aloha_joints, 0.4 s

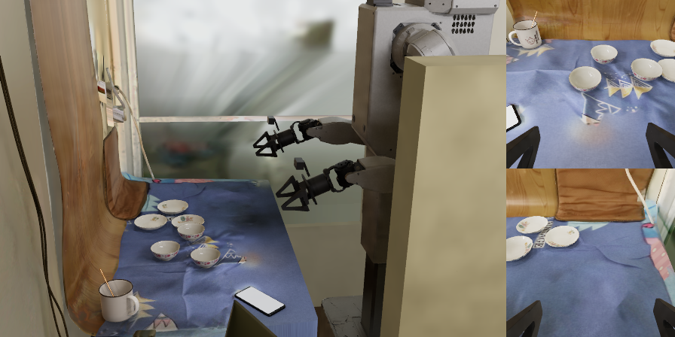R joints 30 -3 -3 125 -5 -25 0, 453 -250 193, 94 0 -35, -1 -100 -2, 89. L joints -32 4 4 -127 5 27 0, 439 256 196, 93 1 -37, 1 -100 0, 89. Torso joints -242. Base. Camera 716 1860 892, -11 -93 -34, -99 12 0
[-0.558, 0.078, 0.062, -2.212, 0.093, 0.467, -0.003, 0.99, 0.525, -0.058, -0.058, 2.178, -0.094, -0.441, 0.007, 0.99, -0.242, 0.000, 0.000, 0.000]

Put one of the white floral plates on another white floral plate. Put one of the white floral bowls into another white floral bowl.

[-0.558, 0.078, 0.062, -2.212, 0.093, 0.467, -0.003, 0.99, 0.525, -0.058, -0.058, 2.179, -0.094, -0.441, 0.007, 0.99, -0.242, 0.020, -0.006, 0.000]
